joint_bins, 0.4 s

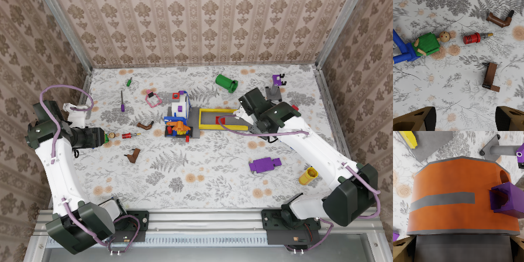R joints 32 78 71 -61 33 -33, 299 -224 204, 55 -30 -78, 66 -42 63, 66. L joints 29 64 69 -71 18 22, 233 373 217, 47 -9 -88, 1 -99 10, 47. Camera -158 1 948, 49 3 -87, 0 -100 -3

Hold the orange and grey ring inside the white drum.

142 128 128 121 132 117 70 128 128 128 127 128 128 130
